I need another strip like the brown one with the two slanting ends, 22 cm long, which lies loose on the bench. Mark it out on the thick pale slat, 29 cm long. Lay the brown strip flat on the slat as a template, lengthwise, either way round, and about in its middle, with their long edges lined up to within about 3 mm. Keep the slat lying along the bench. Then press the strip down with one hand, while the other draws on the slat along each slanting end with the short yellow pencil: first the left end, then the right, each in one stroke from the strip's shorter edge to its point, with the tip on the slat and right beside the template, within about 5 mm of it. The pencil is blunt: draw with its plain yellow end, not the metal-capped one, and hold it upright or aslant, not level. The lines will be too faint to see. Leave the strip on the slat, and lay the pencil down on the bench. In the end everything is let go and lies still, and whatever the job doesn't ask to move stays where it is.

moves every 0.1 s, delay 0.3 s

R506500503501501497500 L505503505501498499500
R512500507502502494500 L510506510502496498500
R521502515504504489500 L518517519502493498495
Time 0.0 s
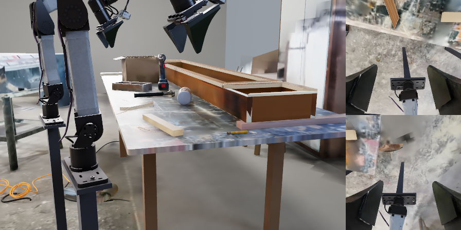C514 R514509466542587525544504411087 L432510622545587522546499411087

R527502522506506485500 L525525527502490497495
R528505531507506481495 L533541536501486499491
R530505536508507478500 L539552542500483500494
R532506538509507476495 L542560546500482500491
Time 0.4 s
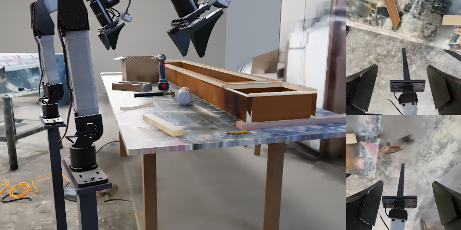C514 R518513469544586525543505410087 L435514625544587524550499413083

R535504540510508475500 L542562546500481500494
R537503540511508474500 L540560545501482500492
R538501541512508474500 L538559544502483500495
R538499540513508473495 L533555538502486500495
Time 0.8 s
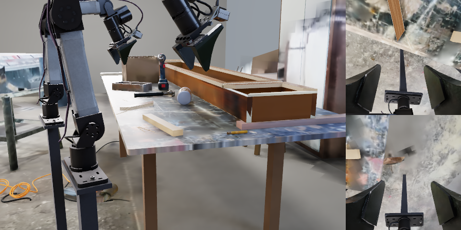C514 R523523481554579528542503410081 L445535635535590526561499421072

R538496540513509473495 L527551533502488500500
R537496541513508474495 L520542526501491499500
R538497541513508475500 L515536521501493499500
R538503541512508477500 L508527514501495500500
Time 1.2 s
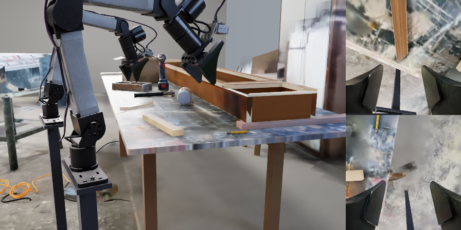C514 R530534494569566531540501408076 L456556647528592529571500430065

R536508540511508478500 L504521510501496501500
R534507540512508478495 L501513507500497501500
R533505539512508478495 L500509505
R533504539513508478495 L499507504
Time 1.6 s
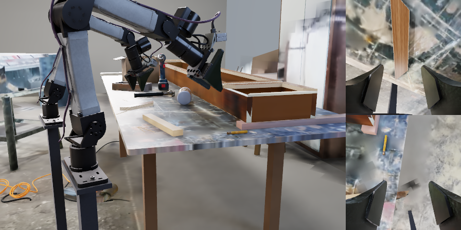C514 R536540504578554532538500407074 L459563650527592529573500432065

R532505538513507479500 L498506504
R530509536512507480500 L498506504
R527513535511506482500 L498506503
R524515531509505484500 L498506503
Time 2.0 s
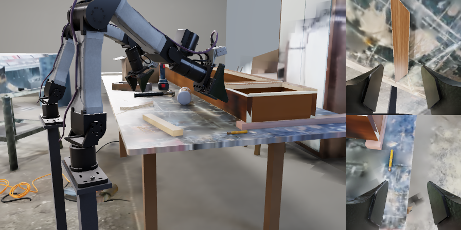C514 R545551517586539532535500406068 L459564650528591530573500432065

R521516528508504486500 L499504503
R519511522507504488500 L499501502
R517505519506503490500
R515495516506502491500
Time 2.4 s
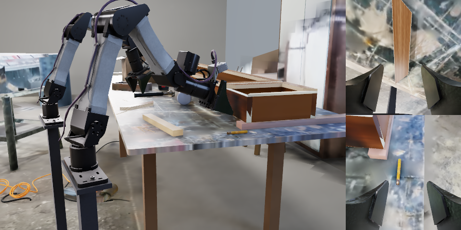C514 R549564525589532531532501405068 L459565651526592530574500433065

R514490514505502492500
R511487511504502492500
R509486509503502493500
R507487507503502494500
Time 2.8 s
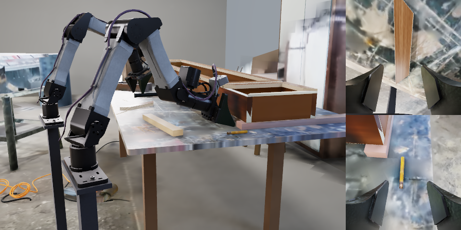C514 R551570527591530530531501405068 L459566651526592530575501434065

R507487507503501495500
R506488507502501495500
R506488507502501495500
R505490506502501496500
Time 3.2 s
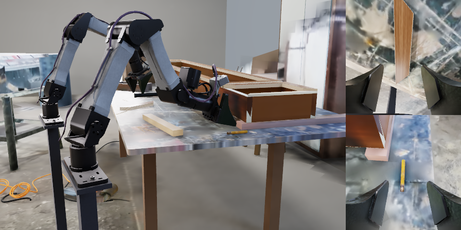C514 R552570528591528530531502405068 L459566651526592530575501434065

R503494504501501497500
R502497502
hold
hold
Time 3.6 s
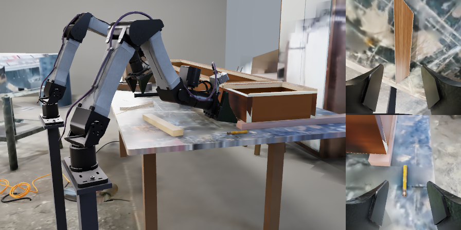C514 R553567529592524530530502405068 L459566651526592530575501434065

hold
hold
R502504502501499500490 L503503502502500499500
R505507504501500499490 L506506504503500497500
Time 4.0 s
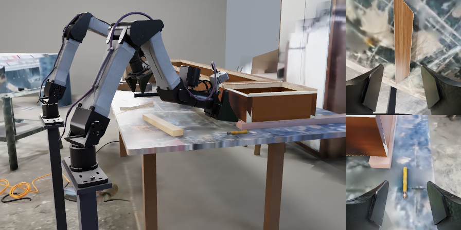C514 R554567529593523529530502405068 L459566651526592530575501434065

R510518507501500499480 L507518504503500497500
R514526508501500500485 L506529503
R512529506501500500488 L503534501501500499500
R509528502 L502537500500500500500
R505520500501500500500 L501531499
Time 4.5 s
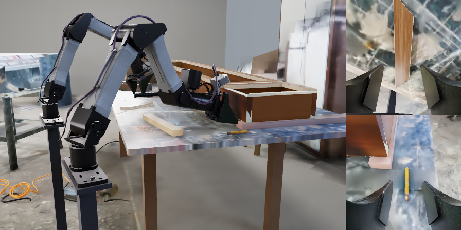C514 R556574532593523529530502405043 L459571652527591531575500434065

R503513499 L502525499500500500500
R502507498 L502517500
R502507497 L502514499
R501507496 L500510498
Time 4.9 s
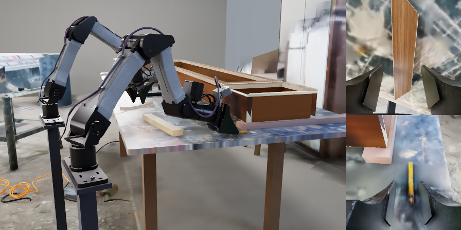C514 R557580533593522530530502405041 L459580651526592530575501434065

R501507496 L500508498
R500507496 L501505499
R500507496 L501505499
R500507497 L500505498
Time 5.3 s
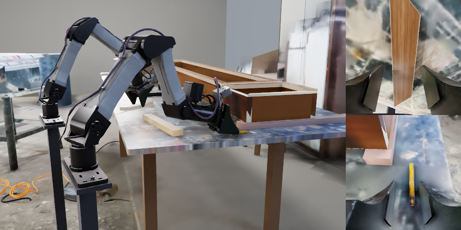C514 R557580534593521530530503405041 L459582651527591531575501434065

R499507497 L500505498
R499507497 L499505498
R499507497498499502500 L499503498
R499506497 L500502498
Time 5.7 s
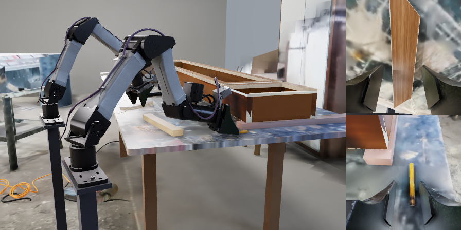C514 R557580534593521530530503405041 L459583651527591531575501434065

R499506497
R499506497
R498506498
R499506497
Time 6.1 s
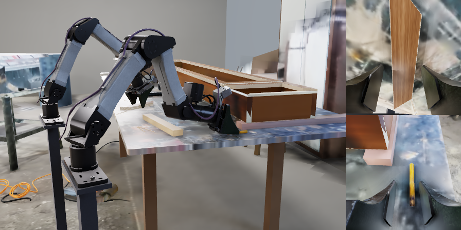C514 R558580534593521530530503405041 L459583651526591531575501434065

R499506497498500502460 L500500500499500501460
R499506497498501502460 L500500500499500501460
R498506498498500502480 L500499500500500501460
R497506499498500502494 L500499500500500500464
R497506500498500502494 L500499500500500500464
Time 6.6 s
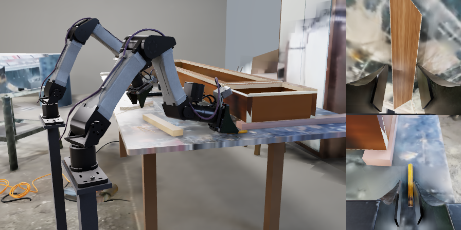C514 R558580533593521530530503405007 L459584651526591531575501434036

R497506499498500502494 L500499501500500501464
R496503499497500503494 L498495497499500502490
R495501498496500504494 L495491493498499503490
R494490498495499505494 L494478488497500504490
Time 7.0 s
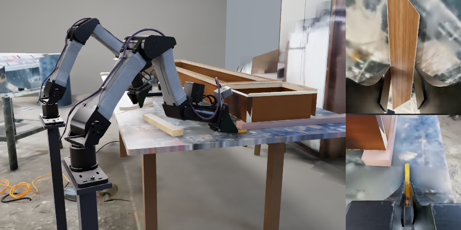C514 R558580533593521530530503405007 L459584651526591531575501434037

R491480498494498507494 L495464483497500504490
R481471499492492511493 L507450474499509501490
R473462500492487514493 L518438466501518497490
R464458497493483516493 L524442454502528494490
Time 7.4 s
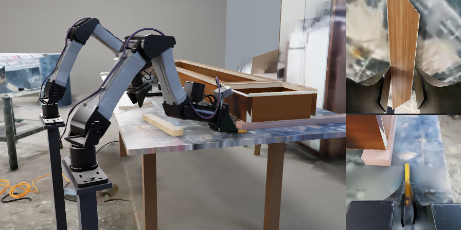C514 R557579532592525529530501405008 L457582650522593529576502435037

R460453495495482515493 L526450446502536493490
R458448491496482513493 L523466439501541495490
R458447488497483512493 L521478436499543497490
R457448486496482511493 L518484435498544498490
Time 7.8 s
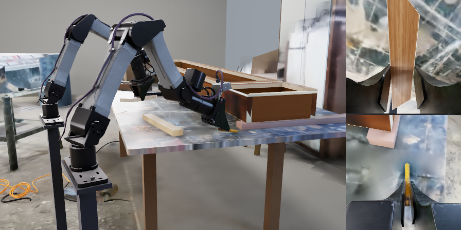C514 R545574529578550538545496411008 L465570637530592525558503419037

R455450485496482511493 L515486435497544498490
R453452484495481510493 L514485435497544498490
R451453484494481510493 L515485435497544497490
R449452486494480509493 L516485435497545497490
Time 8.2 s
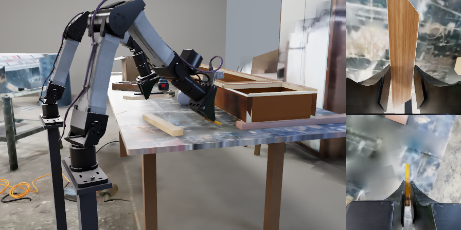C514 R531565524561565544560498420008 L472569619536593511521503402037

R449449489494478508493 L518484436496545497490
R447446495495476506493 L520485437496545497490
R444446499496474505493 L518491437496545499490
R444452507496473504493 L513496436495545501490
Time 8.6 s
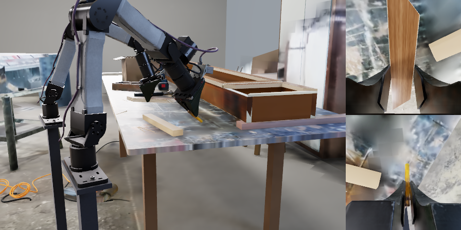C514 R515559516541580543573500431008 L478566600538592495480503402037

R448457511497473502493 L510497435495545503490
R458464515499477500493 L512496436495544501490
R465468516501480499493 L514495436495544500490
R478471516504486497493 L513502439495539499490
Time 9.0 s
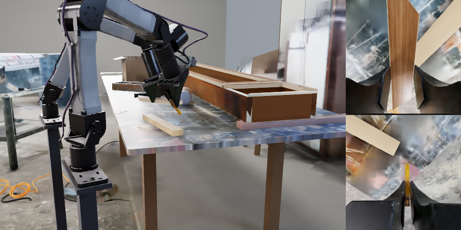C514 R499552516521588542588502452008 L486567583532593481442503418037

R487472516506490496493 L513509444495534498490
R496475515507494495493 L501517458495524500490
R500476515508496495493 L493520470495516501490
R502476515509497495493 L489514481495510502490
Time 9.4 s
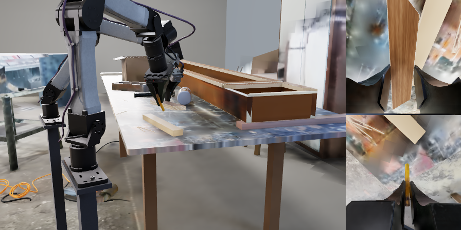C514 R491551517513591540593503463008 L492568568526592471419504441037

R503477515509497495493 L489510486495507502490
R503477515509497495493 L495503487495506499490
R503477515509497494493 L497500486495505499490
R503479514508498495493 L498497486494505498490
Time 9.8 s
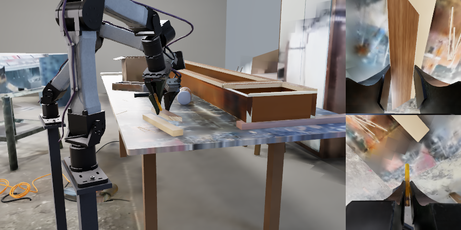C514 R490550517512591539593503464008 L489575564519593470414500449037

R502483510507498496493 L499495486494505498490
R503486508506499496493 L499495486494505498490
R503489505505500497493 L498495486495505498490
R503492505504500497493 L499495488495504499490
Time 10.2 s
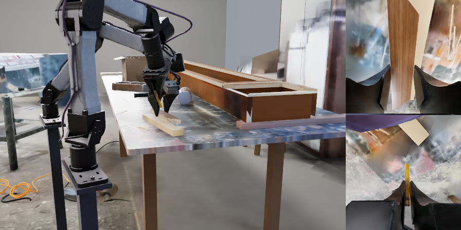C514 R490547520513589543594502467008 L489576564518593469414500449037

R503496504503500498493 L499493491496503498490
R502498503 L501492496498502498490
L501493499
L501492500
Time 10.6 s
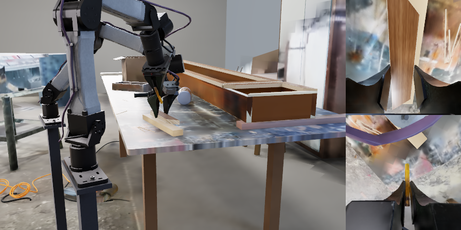C514 R490545521515588546594501467008 L488577560517592465412498452037

L501493501
L501493501
L501494501
L501496501
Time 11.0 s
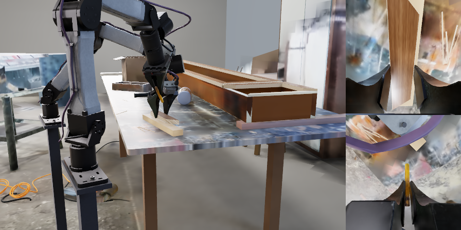C514 R491545521515587547594501467008 L488577560517592464412498453037

L500498501
hold
hold
L498502497
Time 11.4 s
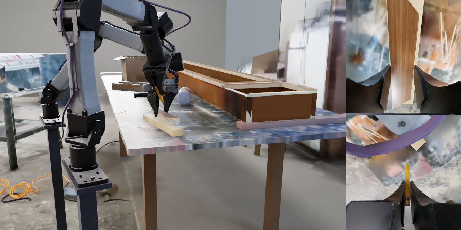C514 R491545521515587547594501467008 L489575560518592464412499453037

L496503494
L495505492
L494506490501500501490
L497506494
L499505498
L500506501501497500490
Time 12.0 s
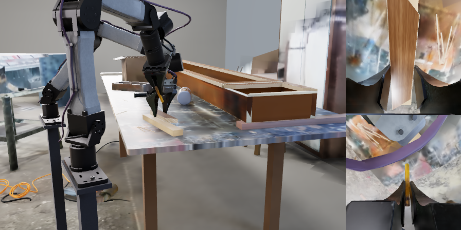C514 R491544521515587547594501467008 L487576557517592464410499456037

L500506502501497500490
L500506503501497500490
L501505503501497500490
L501505502501497500490
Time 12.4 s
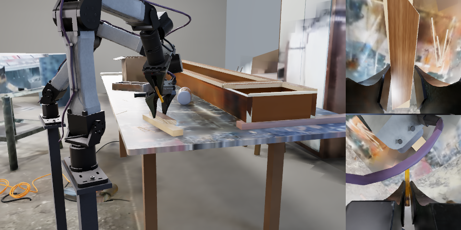C514 R491544521515587547594501467008 L486577556517592464410499456037

L501506502501497500490
L500508503501497500490
L500509503501497501490
L500507502501497501490
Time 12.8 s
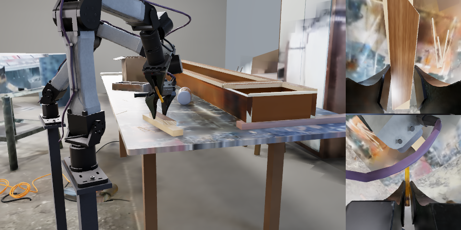C514 R491544521515587547594501467008 L487577556517592464410499456037

L501505502501497500490
L501505502501497500490
L501505503501497500490
L501505503502497501490
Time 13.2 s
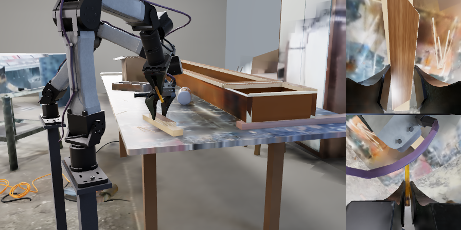C514 R491544521515587547594501467008 L486578556517592464410499456037

L500504502
L501503503
L501503502
L500503501
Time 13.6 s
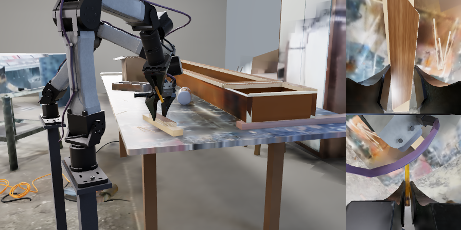C514 R491544521515587547594501467008 L487579556517592464411499454037

L500503501
L500503500
L500503500
L500503500
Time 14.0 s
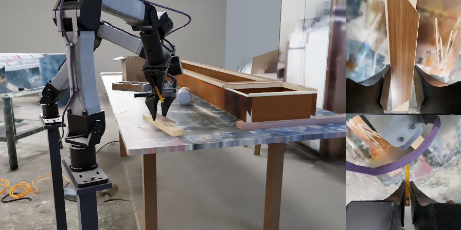C514 R491544521515587547594501467008 L487579557518592465412499453037

L500503500
L500502500
L500502500
L500502500
L500502500
L500502501
L500496501
L500490501
L507481503
L510475506499499501490
L510478508499499503490
L505485512499500505490
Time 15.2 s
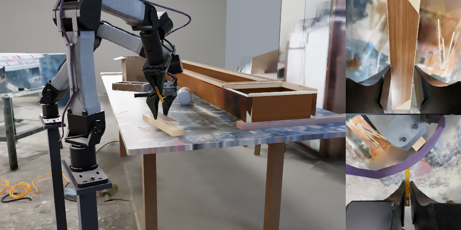C514 R491544521515587547594501467008 L491574557522591466412503453037

L496499511500500508490
L489508511500500508490
L484515508500500508490
L483518505499500506490
